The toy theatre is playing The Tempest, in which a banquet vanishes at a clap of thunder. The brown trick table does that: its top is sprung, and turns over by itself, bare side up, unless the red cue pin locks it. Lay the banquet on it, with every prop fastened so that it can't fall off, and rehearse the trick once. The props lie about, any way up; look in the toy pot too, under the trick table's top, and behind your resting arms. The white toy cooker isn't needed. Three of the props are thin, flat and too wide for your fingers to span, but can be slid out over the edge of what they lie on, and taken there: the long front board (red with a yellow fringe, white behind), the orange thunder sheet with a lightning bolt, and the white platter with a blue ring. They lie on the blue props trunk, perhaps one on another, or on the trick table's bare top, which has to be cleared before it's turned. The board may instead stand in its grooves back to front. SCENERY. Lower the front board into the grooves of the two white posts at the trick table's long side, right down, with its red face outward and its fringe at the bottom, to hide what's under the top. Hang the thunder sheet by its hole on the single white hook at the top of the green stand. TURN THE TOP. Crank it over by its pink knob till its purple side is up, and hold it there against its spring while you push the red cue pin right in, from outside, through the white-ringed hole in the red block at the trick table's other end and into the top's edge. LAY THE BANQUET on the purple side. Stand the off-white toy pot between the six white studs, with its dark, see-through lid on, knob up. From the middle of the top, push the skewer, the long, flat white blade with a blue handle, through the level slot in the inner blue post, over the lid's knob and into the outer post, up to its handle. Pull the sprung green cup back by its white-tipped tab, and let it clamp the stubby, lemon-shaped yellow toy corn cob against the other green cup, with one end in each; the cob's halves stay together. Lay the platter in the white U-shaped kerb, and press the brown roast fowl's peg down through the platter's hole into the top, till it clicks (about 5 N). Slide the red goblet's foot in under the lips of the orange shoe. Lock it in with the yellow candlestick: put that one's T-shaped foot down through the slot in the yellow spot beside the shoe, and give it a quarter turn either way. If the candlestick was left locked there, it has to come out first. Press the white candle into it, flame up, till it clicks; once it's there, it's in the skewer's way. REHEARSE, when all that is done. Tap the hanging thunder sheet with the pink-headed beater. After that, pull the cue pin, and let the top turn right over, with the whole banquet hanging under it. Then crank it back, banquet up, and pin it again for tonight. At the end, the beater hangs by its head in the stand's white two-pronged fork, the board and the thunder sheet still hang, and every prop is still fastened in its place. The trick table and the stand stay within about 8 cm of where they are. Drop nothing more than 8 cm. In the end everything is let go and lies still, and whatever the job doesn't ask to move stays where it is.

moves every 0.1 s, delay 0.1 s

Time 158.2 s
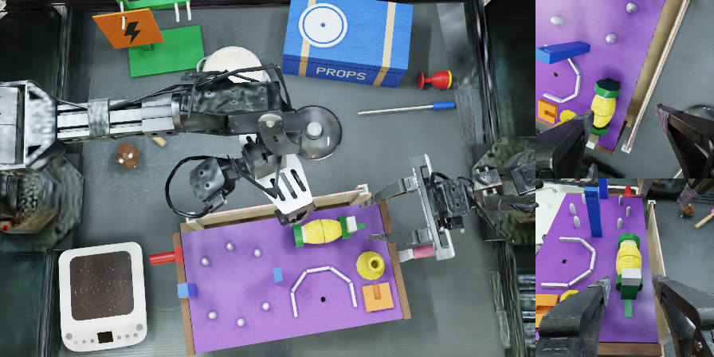C578 R537687271409538483479493598041 L505684277504594465456533583063

R467481509515494497500 L472504513491486507500
R473485510512496498500 L479504510493489506500
R473486514513496497500 L477506512493489506500
R469485517515494496500 L472507512491487507500
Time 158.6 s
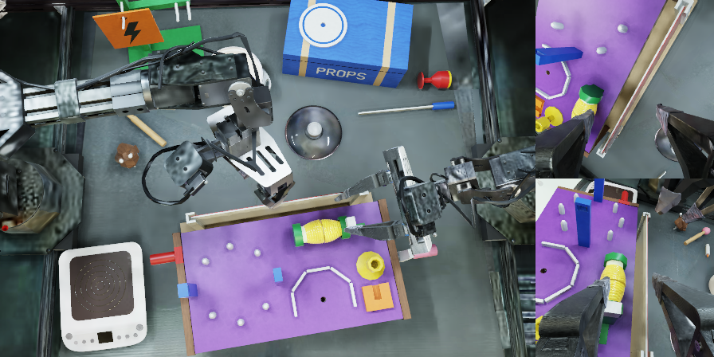C578 R527683273412544483471478593041 L497684282504591458442537573063

R476488515511496497500 L479506509493490506500
R476489519510497497500 L478508511492488506500
R472488522512495496500 L473511511491486508500
R478490521509497497500 L479509510493489506500
